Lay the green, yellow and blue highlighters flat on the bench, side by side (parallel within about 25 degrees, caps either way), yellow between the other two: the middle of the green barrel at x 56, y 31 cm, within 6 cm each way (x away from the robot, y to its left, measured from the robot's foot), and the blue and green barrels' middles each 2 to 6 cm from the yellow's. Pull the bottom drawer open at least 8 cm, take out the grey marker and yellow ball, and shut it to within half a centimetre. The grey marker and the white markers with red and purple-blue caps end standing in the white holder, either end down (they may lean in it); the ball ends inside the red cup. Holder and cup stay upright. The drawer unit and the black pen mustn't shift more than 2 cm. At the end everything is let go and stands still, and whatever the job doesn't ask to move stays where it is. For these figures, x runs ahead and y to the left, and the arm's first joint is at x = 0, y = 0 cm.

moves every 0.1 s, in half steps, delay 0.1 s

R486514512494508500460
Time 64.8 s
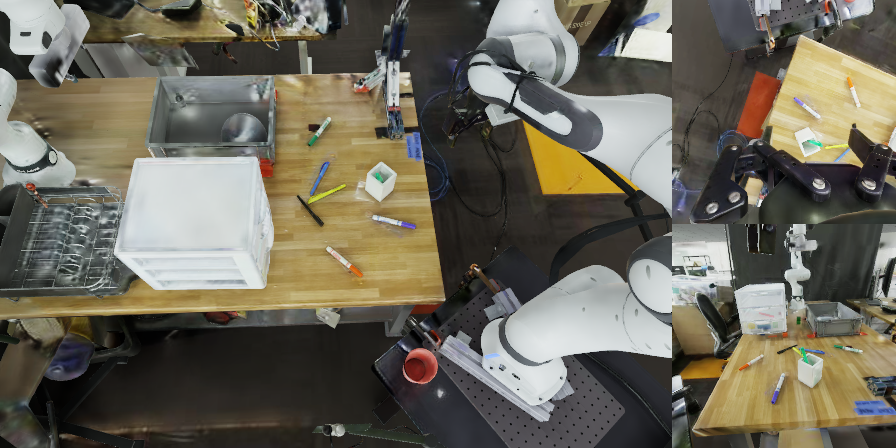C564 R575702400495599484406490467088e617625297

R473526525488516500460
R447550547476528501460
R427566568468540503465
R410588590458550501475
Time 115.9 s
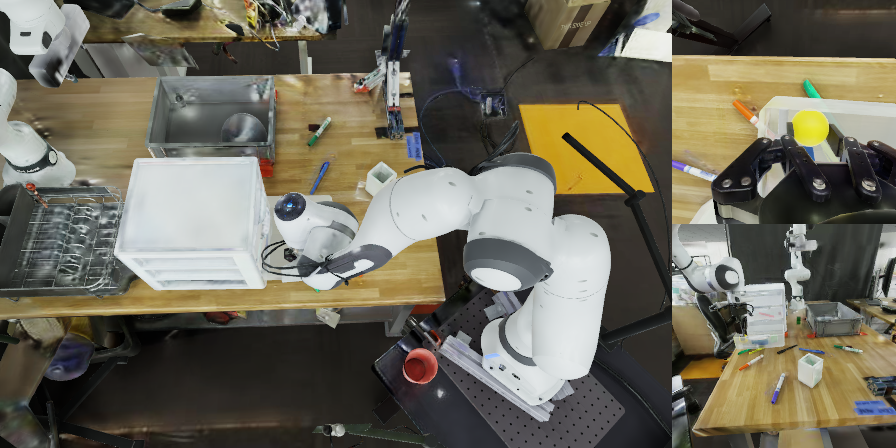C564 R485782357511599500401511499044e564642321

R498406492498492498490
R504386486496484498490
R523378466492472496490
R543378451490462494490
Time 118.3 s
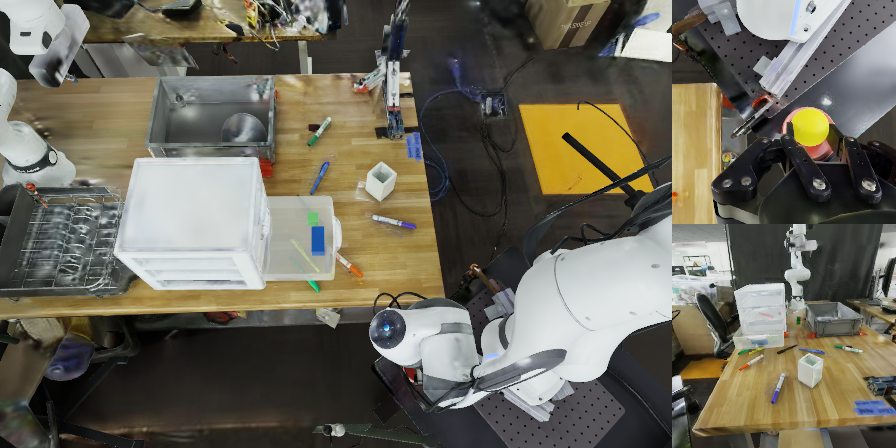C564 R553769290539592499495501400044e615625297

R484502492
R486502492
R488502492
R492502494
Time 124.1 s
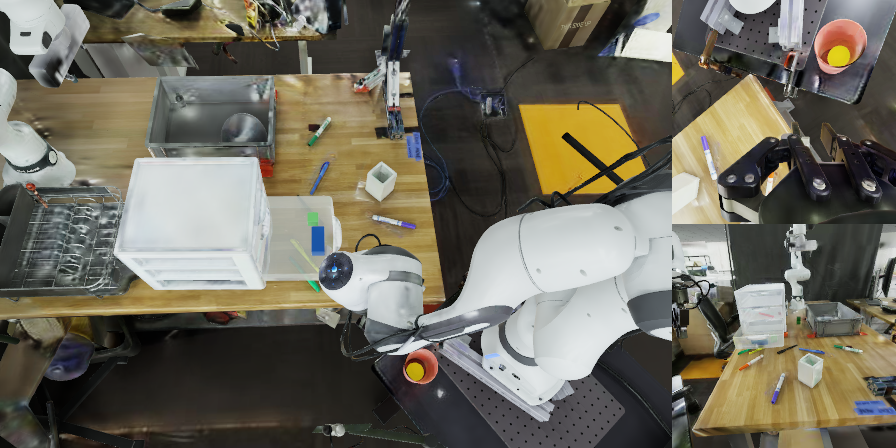C564 R527757319536593503440526424032e600626301

R367530629530568489500
R367540629530568489500
R369546629532568491500
R379554621530562491500
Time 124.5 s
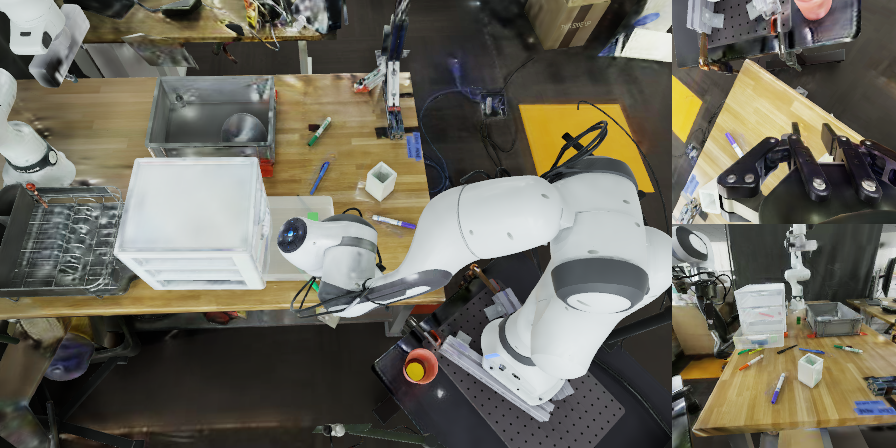C564 R510758338539592503419536454032e582630311

R386558610528558491500
R406558590524548491500
R422556576520540492500
R445544549514524492500
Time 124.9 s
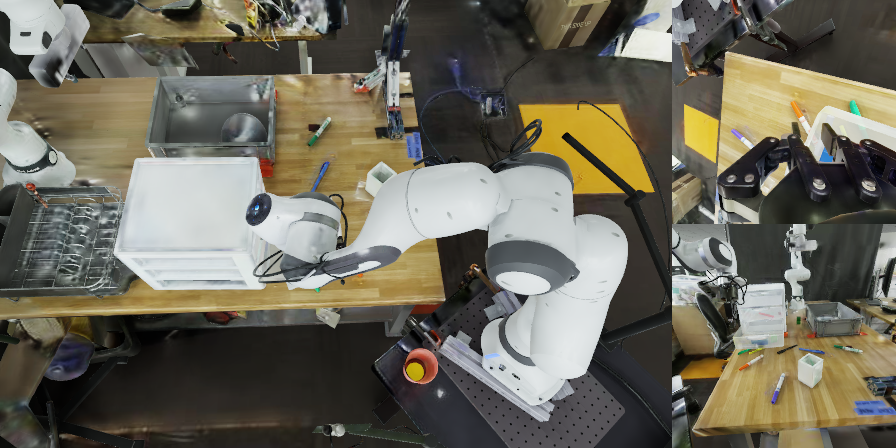C564 R496763353541591502410541483032e567639319

R465532531510512494500
R478520516508504494500
R486514510506502496500
R490512508506500496500
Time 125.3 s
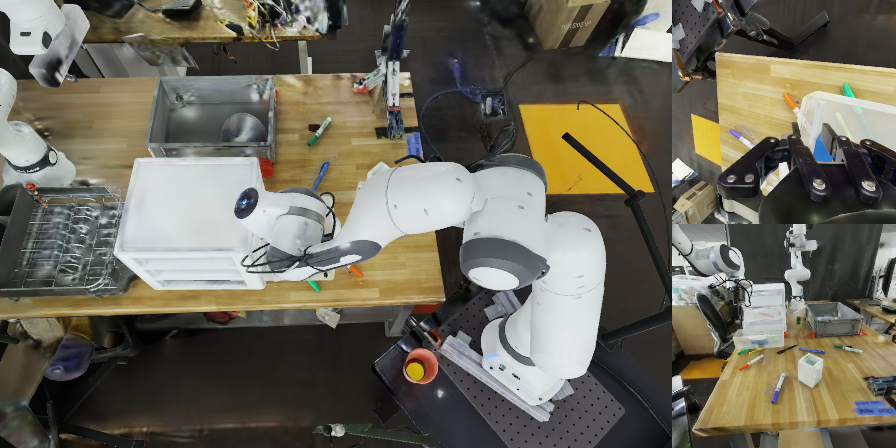C564 R491766357543590501410543492032e561644322

R492514506506500496500
R494514504504500496500
R496514502
R498508502
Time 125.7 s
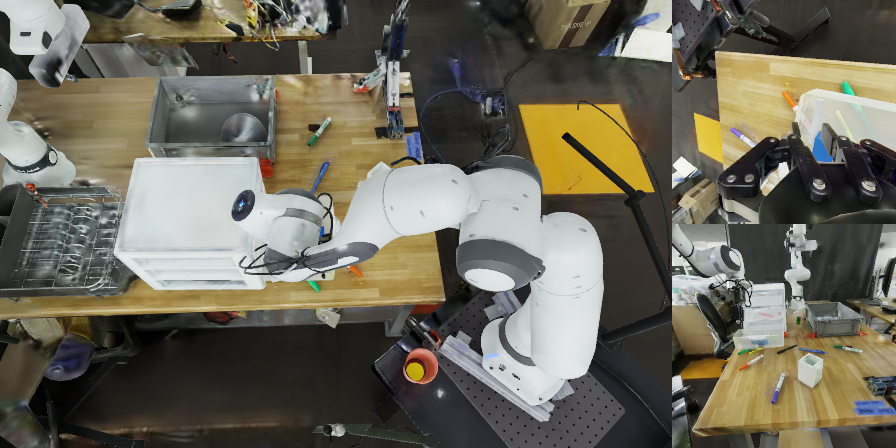C564 R491767357544590503410544493032e560645322

R498502504
R500498504
R500496502
R502496500
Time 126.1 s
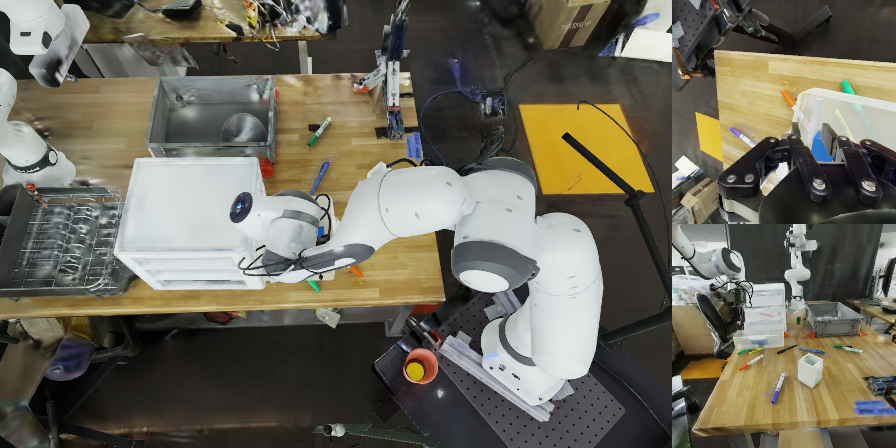C564 R490768358545589503411545493032e559646322

R502498498
R502498496
R502498496
R502498498
R502498498
R504498498
R504498498
R504498498
R504498498
R504498498
R504498498
R504498498
R504498498
R504500498
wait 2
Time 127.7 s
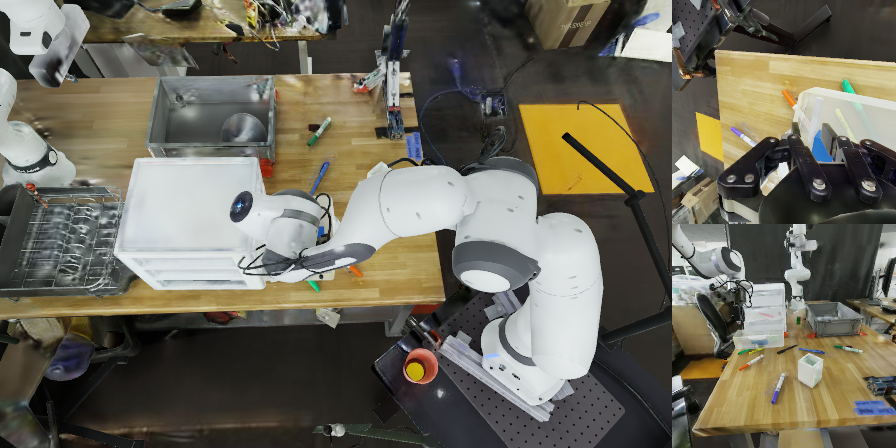C564 R490767358545589504411545493032e559646322

hold
hold
hold
hold
R496516498500504500490
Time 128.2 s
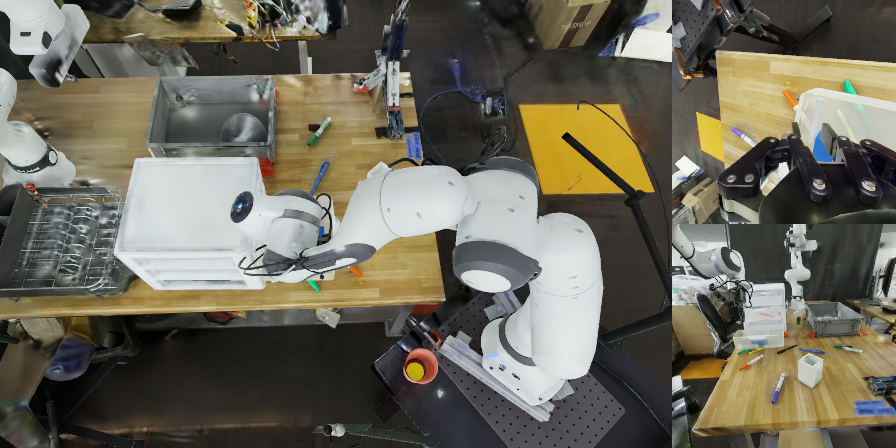C564 R491767358545589503411545493032e559646322

R496532498500508500490
R498558496500514502492
R496584496500520502500
R500596498500518502500
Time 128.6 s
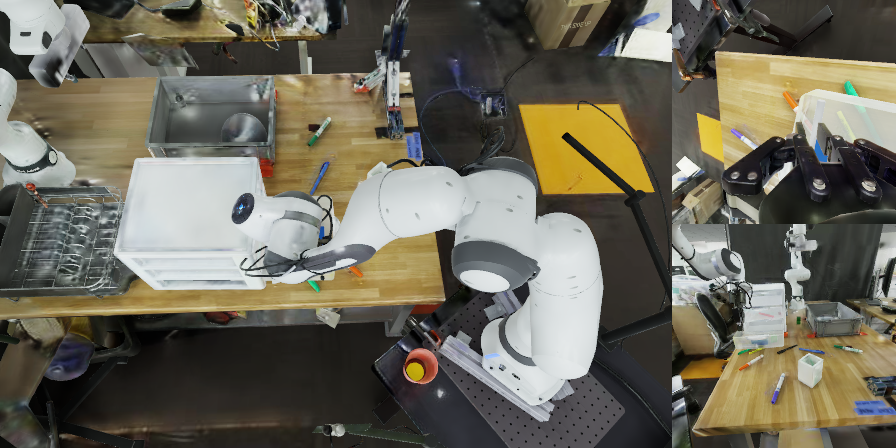C564 R491770357545589503411545494021e558647322

R502600500500516502500
R502586500500512502500
R502570500500512502500
R502554500500510502500
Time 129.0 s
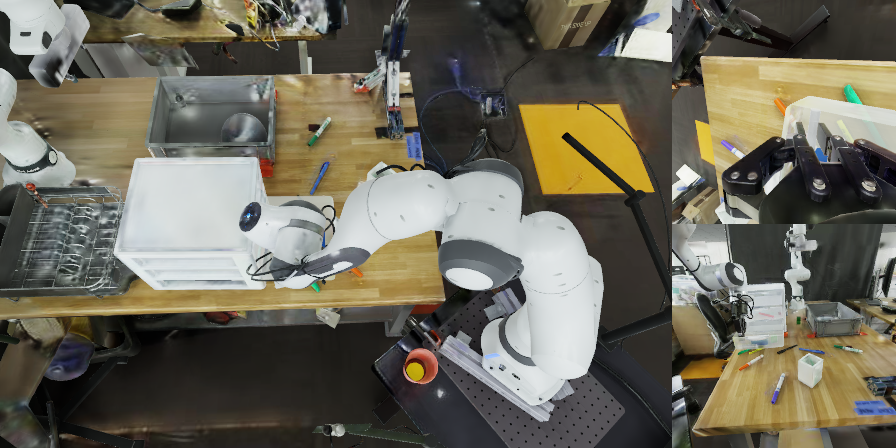C564 R493782357545589501411545497021e555651324

R502542502502510502500
R500534502502508502500
R500530502502508502500
R498524502502508500500
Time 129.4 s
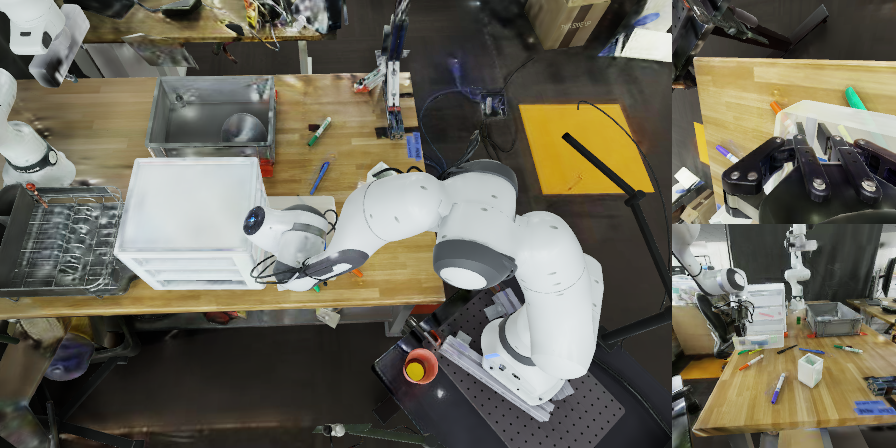C564 R494786357545589500411545498021e554652325

R498520502502508500500
R496518504502508500500
R496518504502508502500
R496516504502508502500
R496516504502508502500
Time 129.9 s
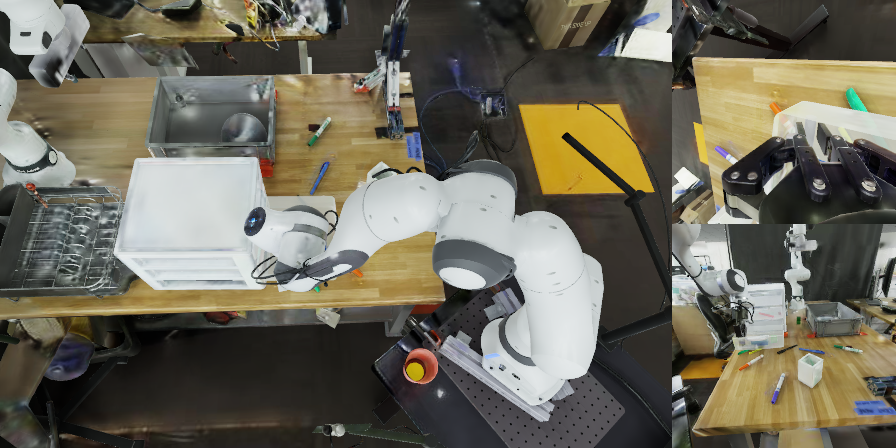C564 R494787357545589500411545498021e553653325

R496514502502508500500
R496512500
R494508500500502500478
R494506500500500500478
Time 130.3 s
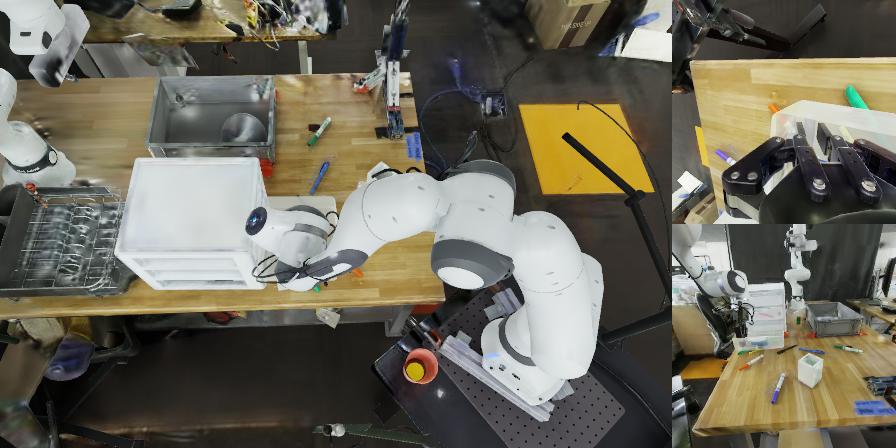C564 R494789357545590500411545501020e553653325

R494504500500500500480
R494500500500500500487
R494500500500500500487
R494498500500500500487
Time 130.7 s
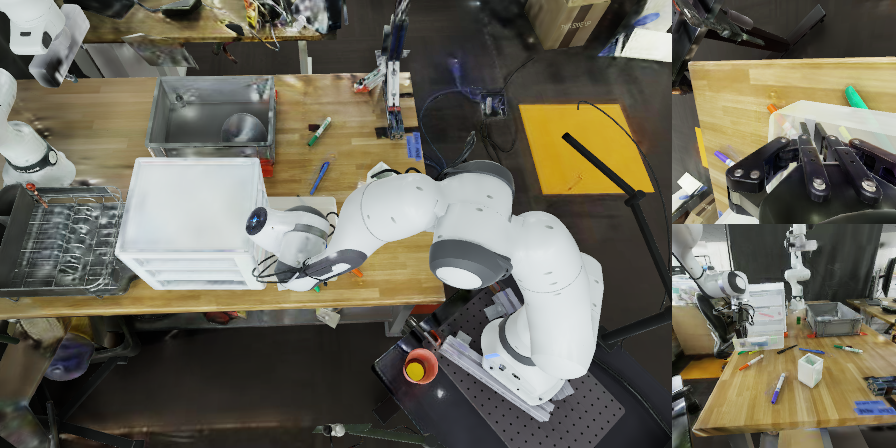C564 R494789357545590499411545502012e553654325

R496498500
hold
hold
hold
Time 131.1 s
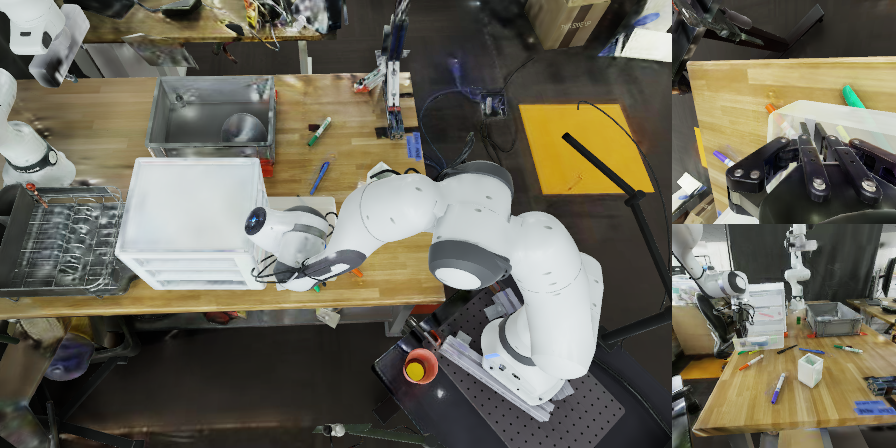C564 R494789357544590500410544502012e552654325

hold
R500488500
R498478500
R496454500
R494432498
R496400500498500502490
R498372500496502502490
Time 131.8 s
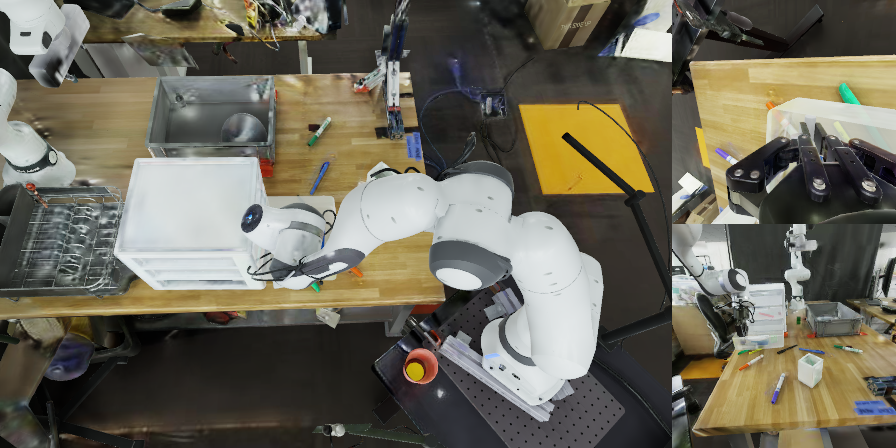C564 R492786358544590499410544503012e553653325

R512356514486510510490
R523352528478516518490
R547366561467528531490
R568382587457538539490
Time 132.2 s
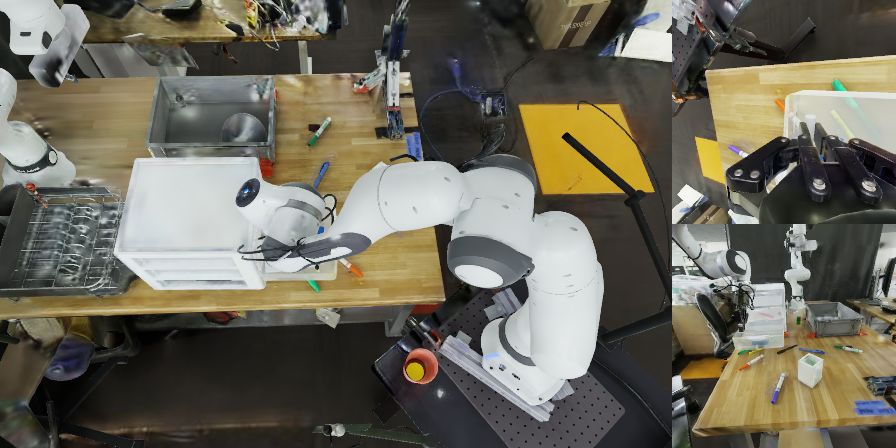C564 R489768359539592491408539507012e560646325

R592414612449546547490
R609438626447552553490
R613466630445554555490
R611482628445554555490
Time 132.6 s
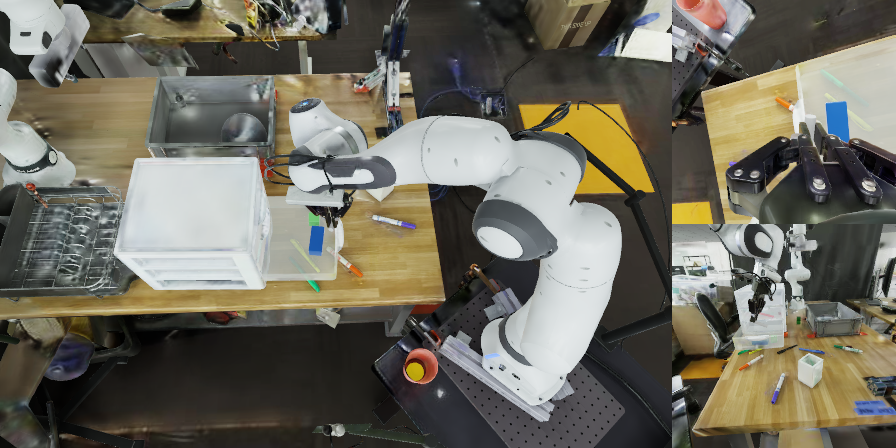C564 R497756375515593465405523522013e572641331

R603498624445554555490
R593508624445554555490
R585520630445554557490
R579528638445554557490
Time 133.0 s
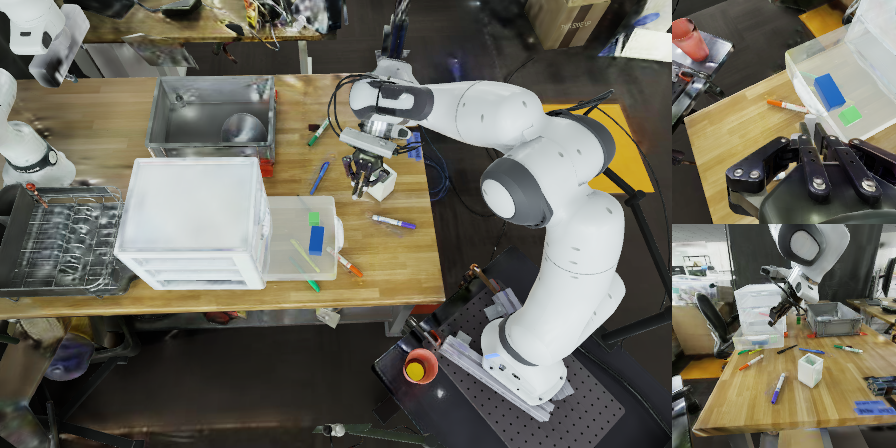C564 R515754399469574441414505551013e583644346

R571536635449550553490
R565540627453546551490
R548538603461536543490
R536532583469528537490
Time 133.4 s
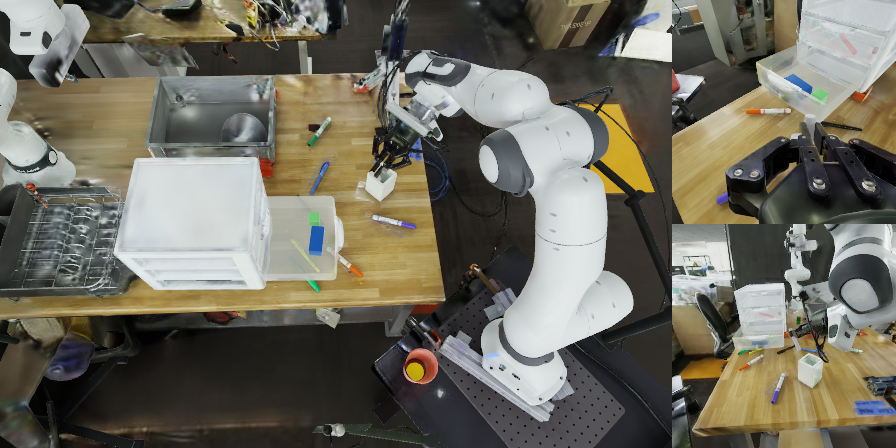C564 R527759418435546439432501573013e591657364

R515516552481514524490
R501500528490506514490
R494488510496500508490
R494480504
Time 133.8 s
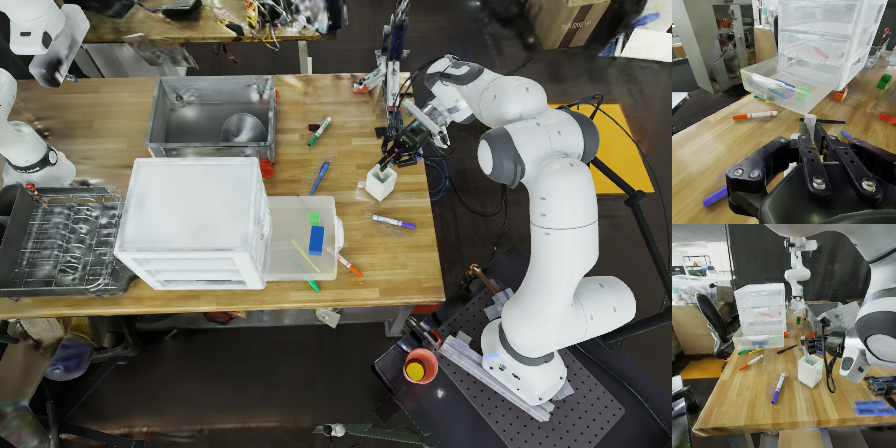C564 R531765426424531442440502580013e595669373

R498480500
R504484500
R508488500
R508492498
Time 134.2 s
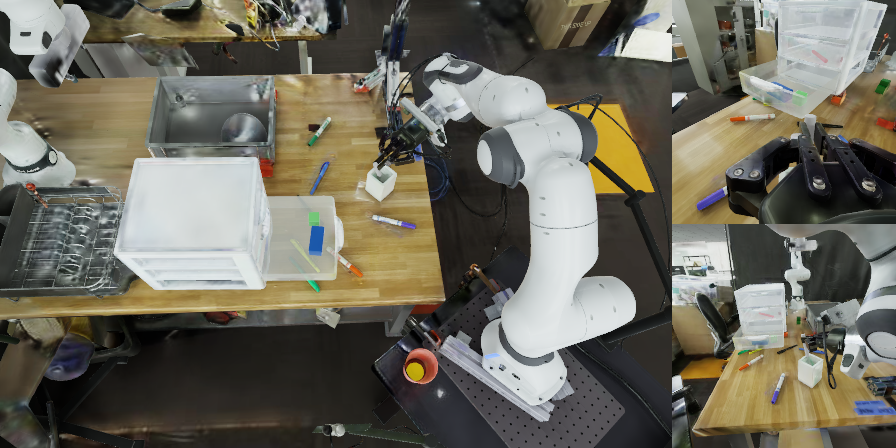C564 R530763427424530442439500579013e595669373

R508494498
R504498496
R502500494
R500500494
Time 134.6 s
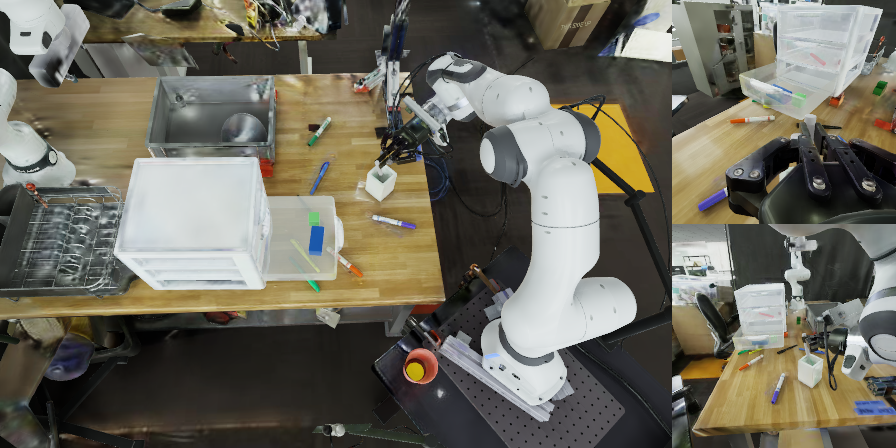C564 R531762427424529442440500580013e597669373

R500500494
R502502496
R504502496
R504502496
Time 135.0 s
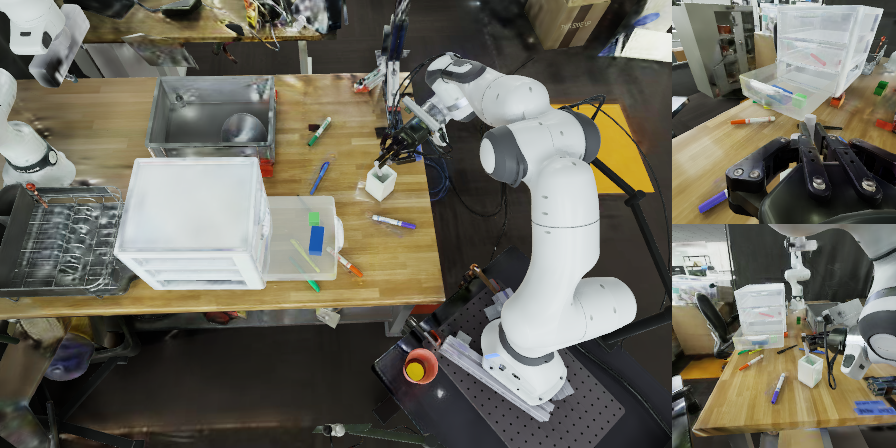C564 R530762427424529442440501580013e597669373

hold
hold
hold
hold
